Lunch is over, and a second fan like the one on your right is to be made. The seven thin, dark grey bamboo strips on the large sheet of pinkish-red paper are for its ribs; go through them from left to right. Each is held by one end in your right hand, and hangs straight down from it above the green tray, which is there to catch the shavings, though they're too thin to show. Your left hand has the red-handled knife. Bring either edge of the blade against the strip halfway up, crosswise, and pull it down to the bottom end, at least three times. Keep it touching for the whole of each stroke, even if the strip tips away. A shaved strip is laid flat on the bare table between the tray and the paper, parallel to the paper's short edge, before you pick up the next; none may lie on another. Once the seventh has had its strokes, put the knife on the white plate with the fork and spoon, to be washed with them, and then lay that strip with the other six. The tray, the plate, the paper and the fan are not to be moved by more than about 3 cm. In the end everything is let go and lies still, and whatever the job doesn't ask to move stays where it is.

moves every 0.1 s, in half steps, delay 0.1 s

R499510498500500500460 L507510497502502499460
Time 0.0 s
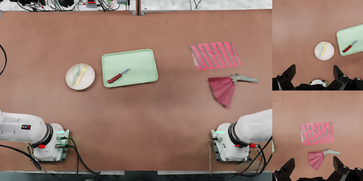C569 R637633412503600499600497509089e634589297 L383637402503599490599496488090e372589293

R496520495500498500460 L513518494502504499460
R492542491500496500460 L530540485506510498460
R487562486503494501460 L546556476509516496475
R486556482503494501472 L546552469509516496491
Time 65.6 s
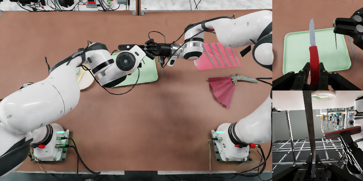C569 R499691385401484498502500400011e617610329 L487705364499589546600500502027e411597258

hold
R511500500503494497490
R523502497508488492490
R544506492517478484490
R565508485525466476490
R580508483527460473490
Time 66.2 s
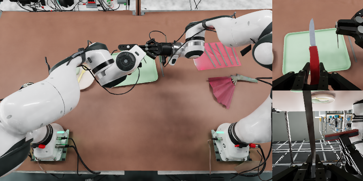C569 R501693385401488493507505400011e618610329 L487705364499589546600500502027e411597258

R586504482528458470490
R588506481528458470490
R587510480528458468490
R584518478526458469490
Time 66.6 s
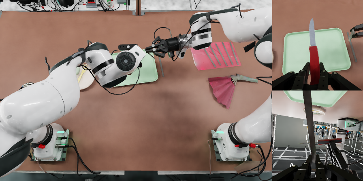C569 R512696384404503473527520406011e620609329 L487705364499589546600500502027e411597258

R583524479525458467490
R581530480525460467490
R580536483527460466490
R578540484527460466490
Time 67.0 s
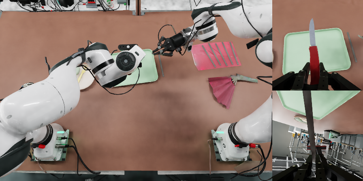C569 R523702382412521457548529417011e621608329 L487705364499589546600500502027e411597258

R576544484529458466490
R572548484529458468490
R569554488529458468490
R565560489530458469490
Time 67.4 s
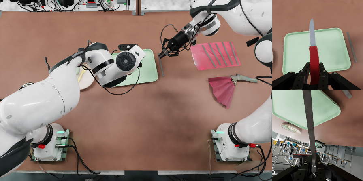C569 R533709380426541446567531432011e620608329 L487705364499589546600500502027e411597258

R564566492532458469490
R560572498532458469490
R556578504534460468490
R551582506535460470490
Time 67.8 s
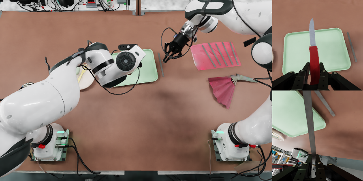C569 R540717378445558440583530452011e617608328 L487705364499589546600500502027e411597258

R549582507535460470490
R547584508535460470490
R546582510534460468490
R542582512534460468490
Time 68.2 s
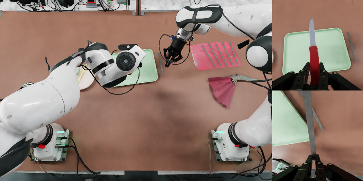C569 R545729377465574442594524474011e613610328 L487705364499589546600500502027e411597258

R541582513535458470490
R536582513535460470490
R533576512534462472490
R531558511525470478490
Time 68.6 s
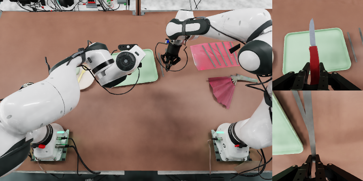C569 R548741377487586450599513496011e607612327 L487705364499589546600500502027e411597258

R531548511519480483490
R530538513516486487490
R531534517512490488490
R531530515510492489490
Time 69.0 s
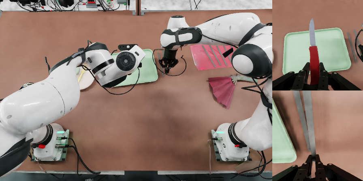C569 R549749377497590456599507508011e603614327 L487705364499589546600500502027e411597258

R527526512510494489490
R523524514511494491490
R523522512511494491490
R523520512509494492490
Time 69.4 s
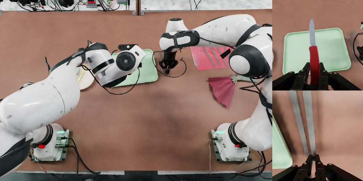C569 R549753377500591458599505511011e601615328 L487705364499589546600500502027e411597258

R523518512509494492490
R523512512509496492490
R523506512508496492490
R523502512508498492490
